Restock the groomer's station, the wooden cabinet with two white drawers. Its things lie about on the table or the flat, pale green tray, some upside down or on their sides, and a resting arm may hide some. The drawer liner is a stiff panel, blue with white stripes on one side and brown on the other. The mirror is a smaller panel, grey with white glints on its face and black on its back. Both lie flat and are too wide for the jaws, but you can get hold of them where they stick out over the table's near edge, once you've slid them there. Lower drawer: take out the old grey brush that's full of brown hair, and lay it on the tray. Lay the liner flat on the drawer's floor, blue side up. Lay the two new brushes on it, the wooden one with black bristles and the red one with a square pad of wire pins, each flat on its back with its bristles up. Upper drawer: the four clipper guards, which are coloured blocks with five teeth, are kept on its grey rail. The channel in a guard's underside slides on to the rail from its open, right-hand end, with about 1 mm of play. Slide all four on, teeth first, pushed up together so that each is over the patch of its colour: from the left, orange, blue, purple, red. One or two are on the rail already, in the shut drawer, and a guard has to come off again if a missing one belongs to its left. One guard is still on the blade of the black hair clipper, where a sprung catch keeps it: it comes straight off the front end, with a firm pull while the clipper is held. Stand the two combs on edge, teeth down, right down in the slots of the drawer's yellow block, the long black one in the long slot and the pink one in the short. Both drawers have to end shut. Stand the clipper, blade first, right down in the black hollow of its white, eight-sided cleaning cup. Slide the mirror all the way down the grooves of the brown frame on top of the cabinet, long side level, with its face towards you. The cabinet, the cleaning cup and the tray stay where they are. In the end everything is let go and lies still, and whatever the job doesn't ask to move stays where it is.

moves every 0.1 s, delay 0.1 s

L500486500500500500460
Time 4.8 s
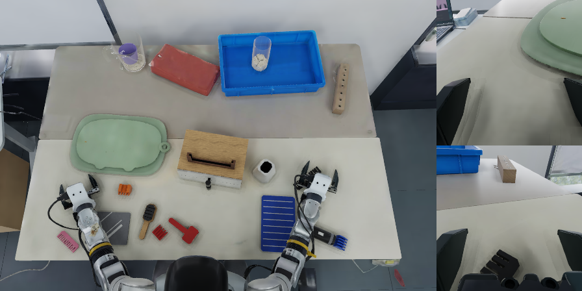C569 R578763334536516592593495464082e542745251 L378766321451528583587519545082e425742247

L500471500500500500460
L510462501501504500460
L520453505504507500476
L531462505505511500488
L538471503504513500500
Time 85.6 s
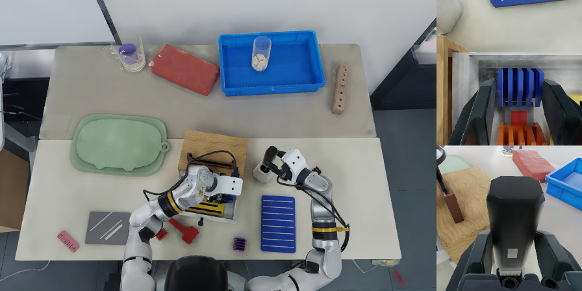C569 R530733329430535562567501575034e560721256 L505753306550586492482501402036e449722281

hold
L498500501
L497499502
L495499502
L494499502
L493499501
L492500502
L494500502
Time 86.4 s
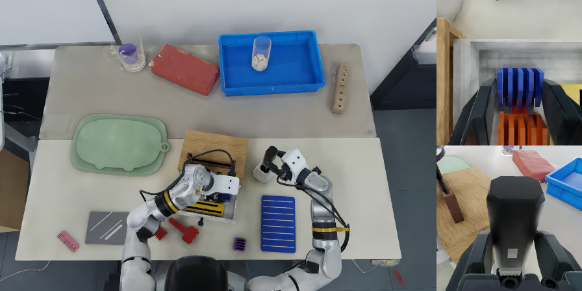C569 R530733329430535562567501575034e560721256 L503753307550586492482501402036e447722281

L498500501
Le497496501
Le497496501
hold
hold
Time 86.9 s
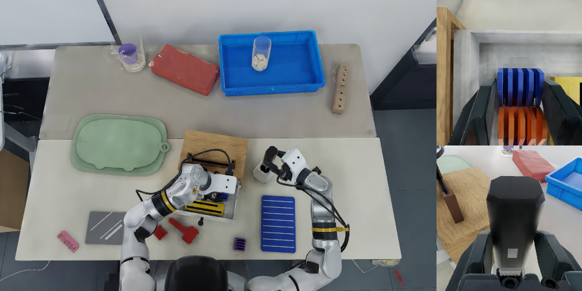C569 R530733329430535562567501575034e560721256 L501753307550586492483501402036e445721281

hold
L498500500
L494500501
L494500501
L493500501
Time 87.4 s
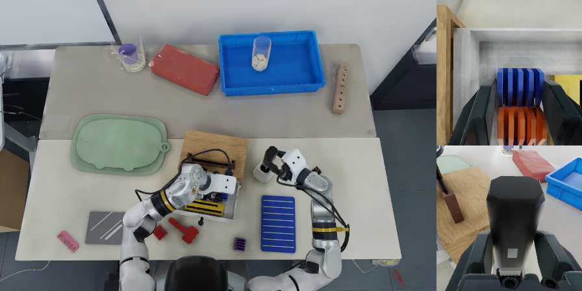C569 R530733329430535562567501575034e560721256 L501753307550586492482501402036e445721281

L493500501
L490500502
L493500501
L493500501
L492500501
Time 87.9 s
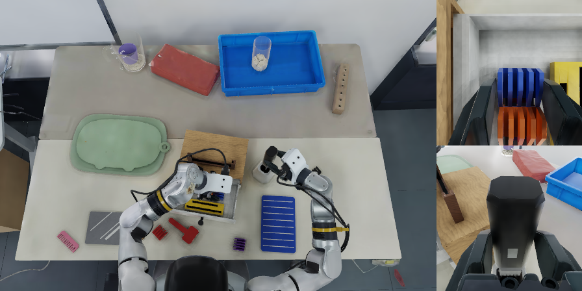C569 R530733329430535562567501575034e560721256 L498753307550586492482502402036e443720281

L490500502e489495499
L492500501e491495500
L494500500
L494500500
L491500501
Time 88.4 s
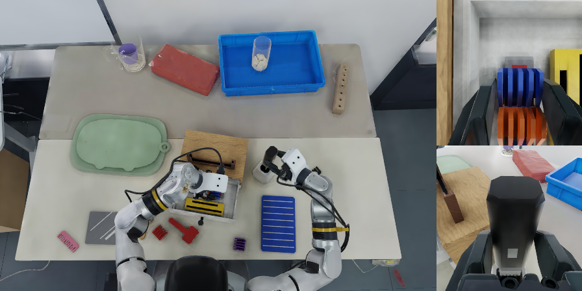C569 R530733329430535562567501575034e560721256 L495753308550586492482501402036e440719281

L494500500
L496500500
hold
hold
hold
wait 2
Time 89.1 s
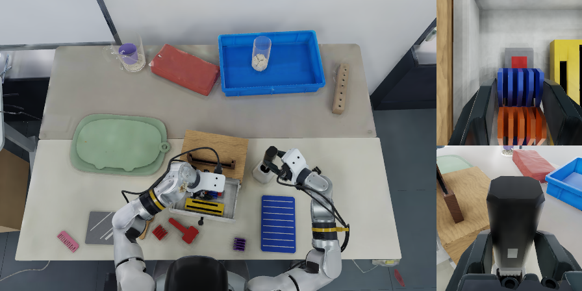C569 R530733329430535562567501575034e560721256 L493753308550586492482502402036e439719280

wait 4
R500503500 L500499500500500500514
R500506500 L500499500500500500507
R500509500 L500499500500500500505
R500512499 L501498500
R500511499499499501490 L501497500
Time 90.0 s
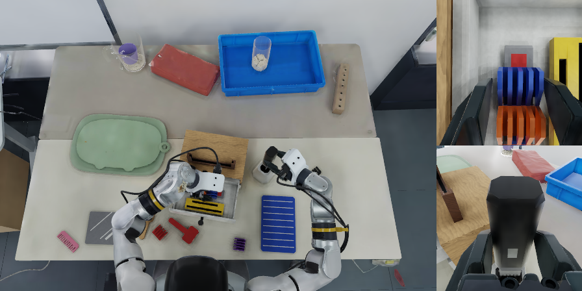C569 R530734329430534562567501574034e560721256 L493753308550586492483501402042e438719280

R500510499 L501495500
R500510499 L501492501
R499510499 L501489501
R499510499 L501489501
R499510499 L501489501
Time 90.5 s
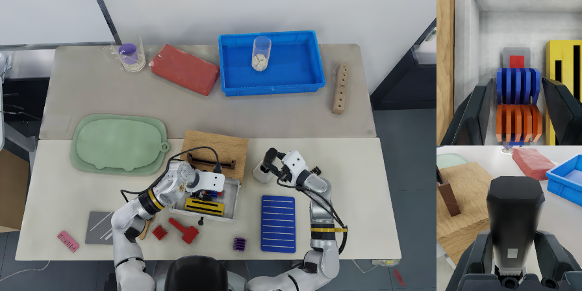C569 R530737329429533562567502575034e560723255 L493751308550586492482500402042e438718281

R499510499 L501489501e497488503
R499508499 L501492501e497489503
R499508499 L500494500
R499508499 L501495499
R499509499 L500491501
